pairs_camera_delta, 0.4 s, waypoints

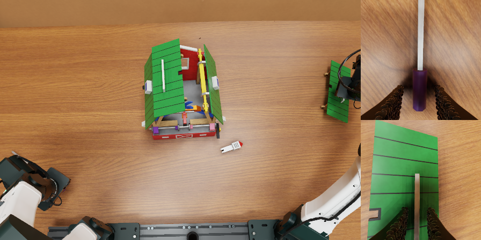R 565 -105 831, 23 -12 97, 95 22 -20, 21. L -380 209 751, -18 22 96, 54 -79 28, 37. Camera 789, 0 -35 -94

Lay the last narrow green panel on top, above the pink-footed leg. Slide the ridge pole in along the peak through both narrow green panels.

R: position x=+0 y=+1 z=+1 rotation rx=+0.4 ry=-0.2 rz=+0.0 grip=-21 | L: position x=+1 y=+1 z=+2 rotation rx=-0.5 ry=+0.2 rz=-0.1 grip=-36
